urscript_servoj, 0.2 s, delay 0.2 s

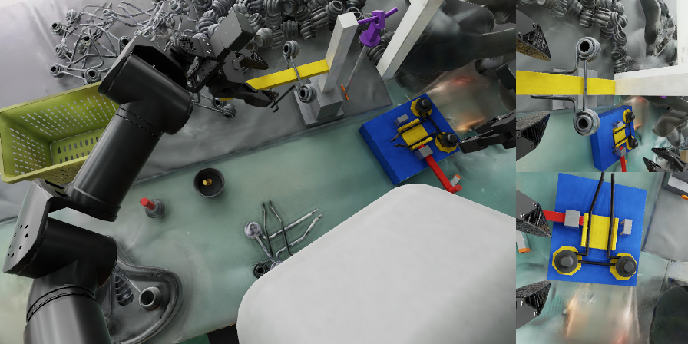R joints -50 -101 74 -111 -80 44 6, 303 -515 132, 25 5 -97, 29 -96 3, 57. L joints -59 20 -59 -77 19 35 -54, 539 -94 218, 5 -76 -65, -100 -2 -4, 67. Camera 152 58 894, 27 -9 -96, -30 -95 0
servoj([-0.8750, -1.7706, 1.2982, -1.9458, -1.4025, 0.7734, 0.1051]) # right
rq_move(97) # right
servoj([-1.0315, 0.3425, -1.0240, -1.3425, 0.3350, 0.6034, -0.9472]) # left
rq_move(71) # left

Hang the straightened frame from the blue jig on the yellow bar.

servoj([-0.8737, -1.7415, 1.3193, -1.9024, -1.4612, 0.7492, 0.0592]) # right
rq_move(96) # right
rq_move(66) # left
